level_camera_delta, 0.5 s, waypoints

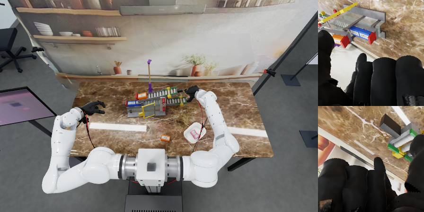R 246 1097 760, -37 93 -2, 7 1 -100, 53, tips -9 -106 213, 4 -179 200, -24 -127 100, -12 -128 91, 9 -120 81. L -372 994 574, 89 46 0, -21 41 89, 52, tips -39 112 206, -24 173 201, -28 125 101, -16 123 93, 2 118 87. Camera 1264, 0 85 53, 100 0 0

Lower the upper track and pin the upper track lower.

R501470503499501514496t502498500i501501500 L523507494508510510499t500500500i500500500r500500500l500500500
